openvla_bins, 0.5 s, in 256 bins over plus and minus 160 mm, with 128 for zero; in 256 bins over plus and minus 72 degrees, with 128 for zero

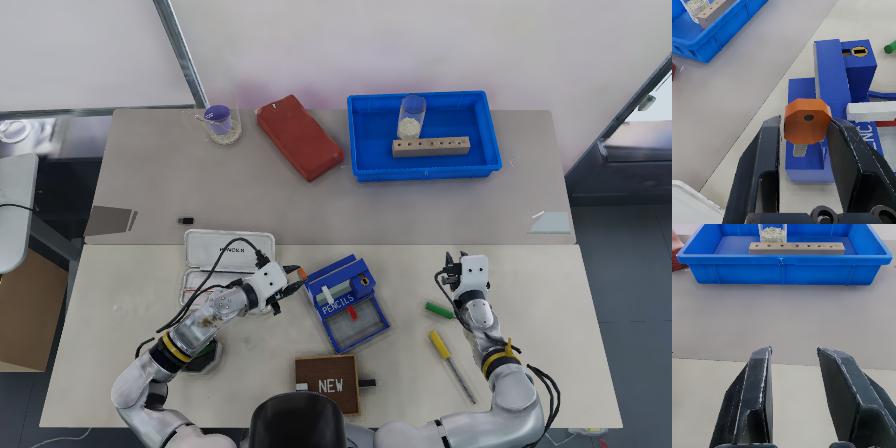R 246 66 973, -9 -71 70, 100 -9 4, 24. L -70 100 919, 75 -28 59, 49 84 -22, 23. Camera 1039, 0 -42 -91

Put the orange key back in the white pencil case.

128 128 128 128 128 128 75 45 132 169 129 101 149 0
